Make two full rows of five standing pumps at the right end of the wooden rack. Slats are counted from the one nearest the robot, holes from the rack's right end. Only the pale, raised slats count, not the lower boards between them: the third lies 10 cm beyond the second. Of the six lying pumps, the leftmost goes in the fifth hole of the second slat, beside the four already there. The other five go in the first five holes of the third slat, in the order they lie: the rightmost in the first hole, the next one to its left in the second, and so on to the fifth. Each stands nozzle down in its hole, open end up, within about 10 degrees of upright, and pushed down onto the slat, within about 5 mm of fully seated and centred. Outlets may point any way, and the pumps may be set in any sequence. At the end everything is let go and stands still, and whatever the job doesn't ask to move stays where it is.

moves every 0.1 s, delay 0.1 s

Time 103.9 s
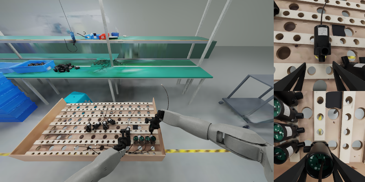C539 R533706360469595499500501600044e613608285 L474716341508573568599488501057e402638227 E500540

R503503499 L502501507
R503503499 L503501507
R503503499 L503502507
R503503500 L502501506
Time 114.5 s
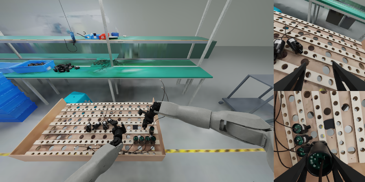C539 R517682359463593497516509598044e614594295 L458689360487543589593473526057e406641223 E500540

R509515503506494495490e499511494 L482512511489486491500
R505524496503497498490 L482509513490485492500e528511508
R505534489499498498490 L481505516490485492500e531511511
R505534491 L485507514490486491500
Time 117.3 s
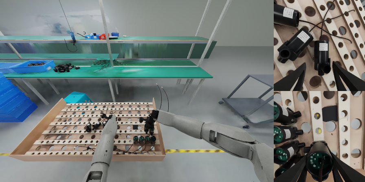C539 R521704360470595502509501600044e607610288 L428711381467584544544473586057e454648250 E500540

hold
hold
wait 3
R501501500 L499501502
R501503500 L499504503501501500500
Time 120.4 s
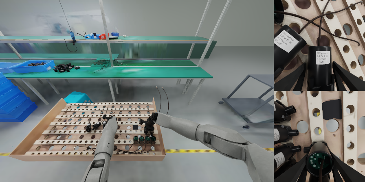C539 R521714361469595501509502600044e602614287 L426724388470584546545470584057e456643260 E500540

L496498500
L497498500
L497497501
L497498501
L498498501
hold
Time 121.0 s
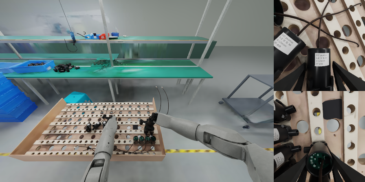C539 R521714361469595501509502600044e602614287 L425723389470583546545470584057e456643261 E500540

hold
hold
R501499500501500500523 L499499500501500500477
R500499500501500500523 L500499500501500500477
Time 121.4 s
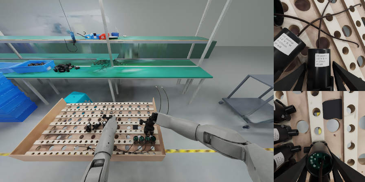C539 R521714361469595502509501600047e602614287 L425723389470583546545469584052e455643261 E500540

R500499498500500500516 L500499499500500500486
R499499498 L499499500500500500487
L500499500500500500487
hold
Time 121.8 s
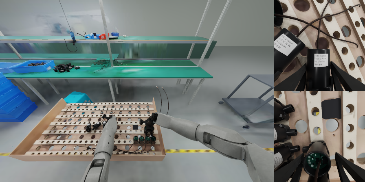C539 R521715361469595502509500600065e602614287 L425723389470583547545469584048e455643260 E500540

hold
R500493499 L501484499501501500490
R500487499 L502469499
R500488501 L502471501
R502482503 L512473495504506503490
R501474503 L521467491507511505490
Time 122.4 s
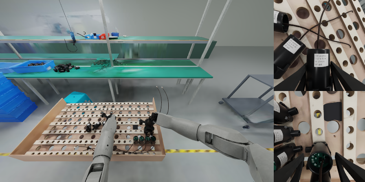C539 R521712360469595502508500600065e604613287 L425714389469582548547469583048e455646255 E500540

R500466502 L528473485509515507490
R501462504500501501500 L528490479508516507490
R498461502498502502500 L525496477508515507490e496511456
R496463499496504503500 L522494478508514507490e494509459
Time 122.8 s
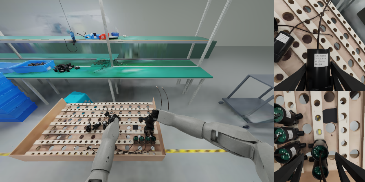C539 R520700360468595502509501600065e608609288 L437705384474572564566464566048e454651241 E500540

R491469496494505504500 L525490481509514507490
R488476494493506505500 L528487484510516507490
R488483493493507505500e500505496 L525486484510515508490
R487488491492506506500 L522488483510514508490
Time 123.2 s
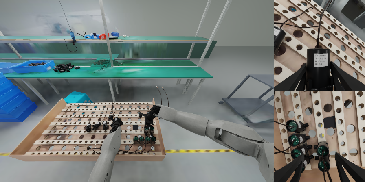C539 R516688359462593497516509598065e611607288 L449702376484561578582464545048e449653226 E500540

R488493488491506506500 L522489483510514508490
R488493488492507505500 L523488483510515508490
R488492490492507505500 L525487483510515507490
R486489490492506506500 L524486484510515507490
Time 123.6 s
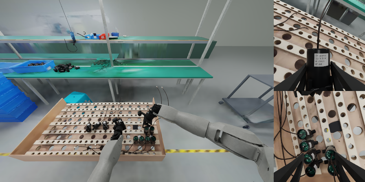C539 R512684355454588491524523594065e610610286 L460698369495548587592469522048e441653216 E500540

R486490492492507506500 L524487484509515508490
R485490491492507506500e499501499 L523487485510515508490e483495486
R486489490492506505500e500499500 L524486485510515507490e485495487
R489486492493506505500 L526487484510514507490
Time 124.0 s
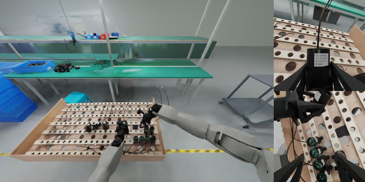C539 R506681352445582486531536588065e610612284 L471694363511536592597478497048e433652210 E500540

R491480498494507506500 L528486484510515507490
R492479496493506506500 L526486485510515507490
R496481494492505504500e507493501 L525485485510515507490
R498481496493505504500e510489503 L523485486510515507490
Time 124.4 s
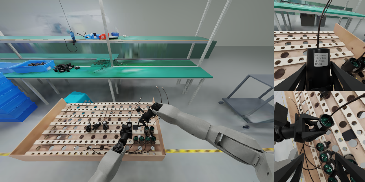C539 R502673350437576483535547581065e610613283 L483691355529526592596489473048e427650207 E500540

R502480502496505502500 L523485487510515507490
R503481506498504502500 L520485489510513506490
R502488502e508486506 L513486495508509503490
R501496499e508483509 L508483499507508502490
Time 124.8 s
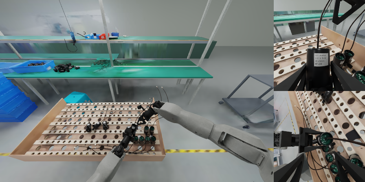C539 R501666350433572481537555575065e613610284 L493687348546518587588502453048e419648208 E500540

R502498501 L506481500507509502490
R501491507 L505480501508509502490
R500494504e505484508 L502484502506506501490
R500497501e505481510 L501487502504504501490
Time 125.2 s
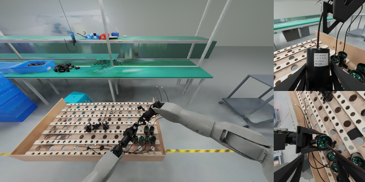C539 R502667349434572481538554575065e614607286 L495683347554513583583508445048e416646210 E500540

R502496504 L501487502504504500490
R500494506 L502486502505505500490
L501486503505505500490
R500503497e504479511 L499486503504505500490
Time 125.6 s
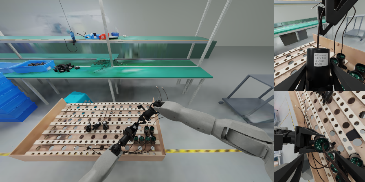C539 R502665351434573482538553576065e615602288 L496680347560509579578512439048e413645211 E500540

R500502497e505476512 L499489502503503500490
R503496504 L499492503
R500489510 L501493502
L501494502
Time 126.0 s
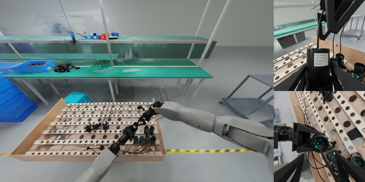C539 R502665350434573482537553576065e616599290 L495679347562509578576514437048e411644212 E500540

R500507493 L501493502
R501507493 L501493502
L501495502
R500497502 L501496502
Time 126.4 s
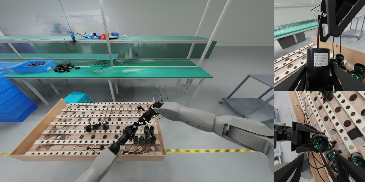C539 R502667349434573481538554575065e616598291 L495678347563508578576514437048e411644212 E500540

R500497502 L500498501
hold
hold
hold
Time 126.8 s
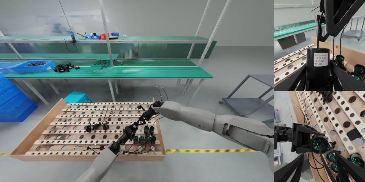C539 R502666350434573481538554576065e616598291 L495677347563507578577514437048e411644213 E500540

R495504499500501501500
R490508499500502502500
R484514496
R480518493499501502500e486504505
R480515493e487501507
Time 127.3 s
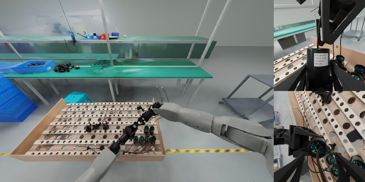C539 R497671349431571484538555574065e614600291 L495677347562507578577514437048e411644213 E500540

R485512495
R491503502501500501469
R496499502500500501469
R498498500500499500482
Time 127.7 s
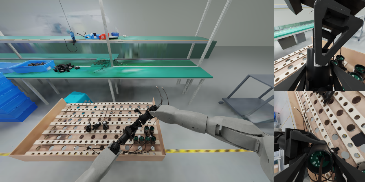C539 R494674348431570483538555575049e611601292 L495677347562507578577514437048e411644213 E500540

R500499500500500499490
R500500500500500500490
R500500499500500500490
R500499500 L500499500500500500525
L500499499500500500525
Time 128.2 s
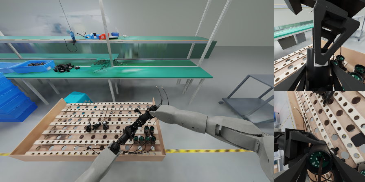C539 R494674348431571484538554575045e610601292 L495677347562507578577514437050e411644212 E500540

R499498500 L494499491500500500519
R499498500 L488498484
R501499501501498499490 L480499475
R503500503504497497490 L476504469
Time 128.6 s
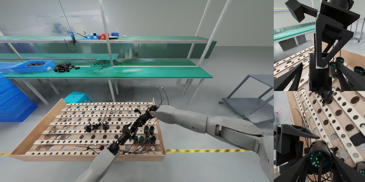C539 R494675348432571484538554575045e610601292 L493674345563504578577514438071e409643210 E500540

R505502506507495494490 L471507472495497501500
R506501508508494493490 L469508477493495501500
R506500509508494493490 L469510491490491501500
R506500510509494493490 L470514502487488502500
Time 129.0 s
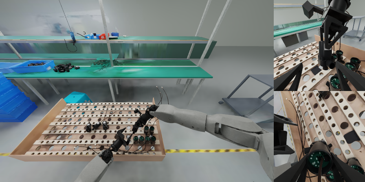C539 R498677351440579486537542583045e610598295 L479676337556512582581510443071e401638201 E500540

R508502510510493492490 L471515509485486501500
R508502510510493492490 L473512509486486500500
R507501510510493492490e496496504 L472511510486486501500
R506501510510493492490e496499502 L473512509486487501500
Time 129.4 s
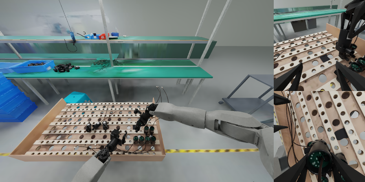C539 R502679354450586492534528590045e609594297 L468681341540527588591503458071e401638198 E500540

R505502507509493493490 L474514508486487500500e514507498
R506504505508493492490 L473514509486486500500e518509500
R507504507509492491490 L474514509486486500500
R506504510510492492490e496501501 L475513509486486500500
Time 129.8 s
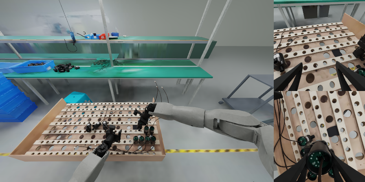C539 R505682357461592498527513595045e608593298 L455686346521544587597497477071e406641199 E500540

R504509510509494494490e495511497 L474512510486486500500
R503518505506497496490 L472510513486486500500
R503530496502498496490 L472510514486486500500
R502530497 L474510513487486500500
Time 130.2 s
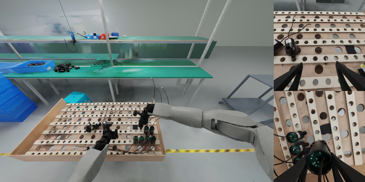C539 R507686361469595505520502598045e606596298 L444691349504562579600496499071e413645202 E500540

R499526500e490523490 L476511512487486500500
R498522502e491525488 L476511512486487500500
R498521500 L475511513486487500500
R499523493 L474510514487486500500
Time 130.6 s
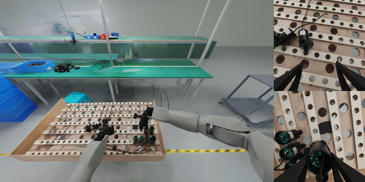C539 R508695362470595507520499598045e602603295 L432697354488576564598499520071e422649211 E500540

R498515497 L478513515489487499500e513502535
R498509500e495511494 L484515514491490499500e505498532
R498503502e497510494 L487511511493495500500
R499503500 L487509509496497501500
